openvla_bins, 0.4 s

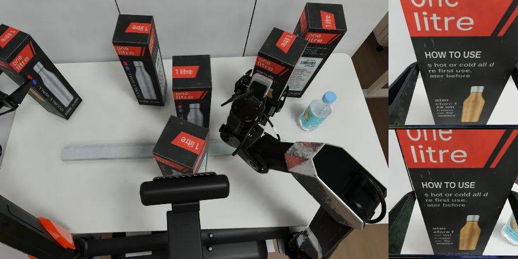R 185 -120 670, 53 -76 39, 85 47 -24, 94. L -474 -139 696, 43 -80 42, 90 38 -20, 94. Camera 790, -2 -41 -91

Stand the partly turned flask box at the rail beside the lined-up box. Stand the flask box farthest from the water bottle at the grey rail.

121 139 123 128 127 127 255 123 141 122 128 127 128 255
